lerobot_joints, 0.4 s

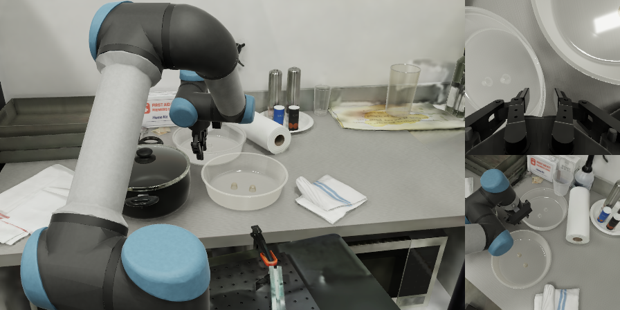R joints -192 -40 80 -144 -90 90, 790 -30 64, 23 -5 -97, -95 20 -23, 38. Camera -483 -68 734, 88 -4 -47, -5 -100 0
{"j1.pos": -192.0, "j2.pos": -39.7, "j3.pos": 80.4, "j4.pos": -144.3, "j5.pos": -90.1, "j6.pos": 89.8, "grip.pos": 45}

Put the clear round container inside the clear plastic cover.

{"j1.pos": -192.1, "j2.pos": -38.9, "j3.pos": 80.5, "j4.pos": -144.8, "j5.pos": -89.7, "j6.pos": 89.7, "grip.pos": 0}
